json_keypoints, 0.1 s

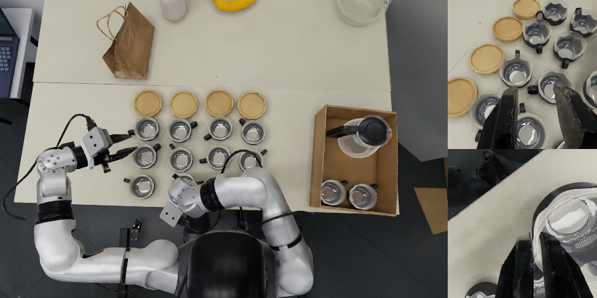R 158 101 87, -1 -2 -100, 55 84 -2, 4. L 274 248 212, 41 -72 -56, -87 -49 1, 26. Camera 142 1 896, 18 2 -98, 3 -100 -1
{"right": {"points": [159.1, 103.4, 206.7, 151.4, 91.1, 87.0, 164.5, 111.1, 86.5]}, "left": {"points": [225.1, 334.9, 279.0, 253.6, 236.6, 212.1, 293.8, 259.4, 211.9]}}

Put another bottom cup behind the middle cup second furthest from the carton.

{"right": {"points": [158.0, 116.6, 199.9, 152.2, 107.8, 80.0, 163.1, 124.6, 79.9]}, "left": {"points": [225.0, 334.7, 279.1, 253.3, 236.4, 212.2, 294.0, 259.4, 211.9]}}
